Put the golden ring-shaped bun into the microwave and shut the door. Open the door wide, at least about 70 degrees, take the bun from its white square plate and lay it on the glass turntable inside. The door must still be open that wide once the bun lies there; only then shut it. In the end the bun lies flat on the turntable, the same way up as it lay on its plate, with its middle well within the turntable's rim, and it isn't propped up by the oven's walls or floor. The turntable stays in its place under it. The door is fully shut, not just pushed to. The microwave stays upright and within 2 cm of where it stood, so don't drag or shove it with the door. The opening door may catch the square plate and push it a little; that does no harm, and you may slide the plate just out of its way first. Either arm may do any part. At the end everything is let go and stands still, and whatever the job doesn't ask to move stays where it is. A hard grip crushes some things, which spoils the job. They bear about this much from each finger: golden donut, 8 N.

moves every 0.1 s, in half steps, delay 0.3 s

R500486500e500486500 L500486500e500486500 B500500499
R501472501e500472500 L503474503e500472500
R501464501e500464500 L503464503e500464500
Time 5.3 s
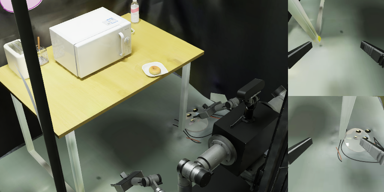C539 R599949746451570551572500569092e688903657 L463957605449566555574501567092e548905507 E500517

R500464500e500464500 L501464501e501464501
R499462501e500464500 L501464501e503464500
R499462501e499464499 L501464501e500464500
R500464500e500464497 L501464501e500464500
R501464501e501464499 L501464501e501464499
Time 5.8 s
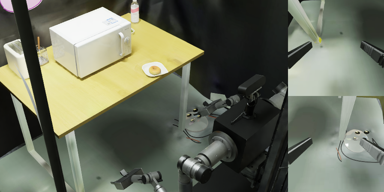C539 R599942745451571551572500569092e688897657 L463950605449566555574501567092e548899507 E500517

R501462501e500464500 L503462503e500464500
R500462500e500464500 L503464503e501464499
R500464500e500462500 L501464501e501462501
R500464503e500462500 L501464501e503462500
R500462503e500464500 L501464501e501464499
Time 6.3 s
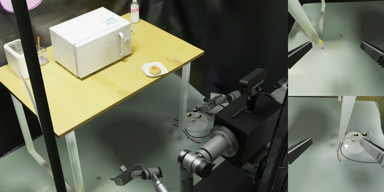C539 R598933746451570551572500569092e688888657 L463941605449566555574501567092e548890507 E500517

R500462500e500464500 L501462501e500464500
R500464500e501464499 L501464501e501464499
R501462501e500464500 L501464501e501464499
R501462501e500464500 L501464501e501464499
R499462501e500464500 L501462501e501462499
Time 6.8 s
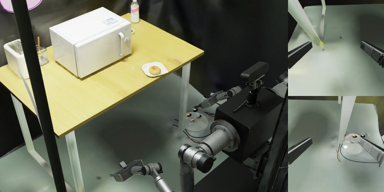C539 R599925745451570551572500569092e688880657 L463933605449566555574501567092e548882507 E500517

R500464500e499462499 L501462501e503462500
R501464501e499464499 L503464503e503464500
R501462501e500464500 L503464503e501464499
R499462501e500464500 L501464501e501464499
R499464501e500464500 L501464501e501464499
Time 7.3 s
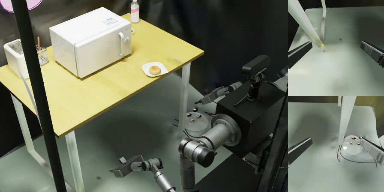C539 R598916746451570551572500569092e688871657 L463924605449566555574502567092e548873507 E500517

R501464501e500464500 L501464501e501464499
R501462501e501464499 L501464501e501462499
R500464500e500462500 L501464501e503462500
R500464500e500464500 L501464501e503464500
R501462501e500464500 L501462501e500464500
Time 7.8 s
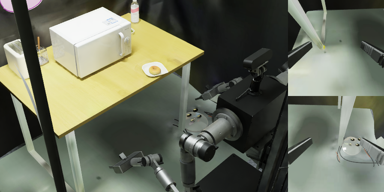C539 R598906746451570551572500569092e688862657 L463914605449566555574502567092e548864507 E500517

R501462501e500464500 L503464503e501464499
R499462501e500464500 L503464503e501464499
R499464501e500464500 L501464501e501464499
R501464501e500464497 L501462501e501462499
R501462501e500464497 L501462501e501462499
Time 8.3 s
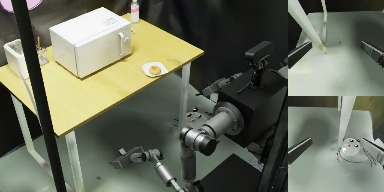C539 R598898745451570551572500569092e688853657 L463906605449566555574502567092e548855507 E500517

R500462500e500464500 L501464501e503464500
R500464500e500464500 L501464501e503464500
R501464501e500464500 L501464501e501464499
R499462501e500464500 L503464503e500464500
R499462501e500462500 L501464501e501464499
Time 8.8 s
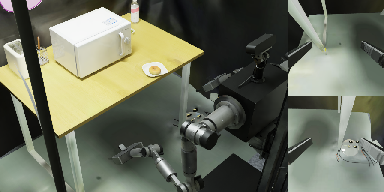C539 R599890746451570551572500569092e688845657 L463898605449566555574502567092e548847507 E500517

R501464501e500462500 L501462501e501462499
R501464501e501464499 L501464501e501464499
R500462500e500464500 L501464501e501464499
R500462500e500464500 L501464501e501464499
R501464501e499464499 L501464501e503464500
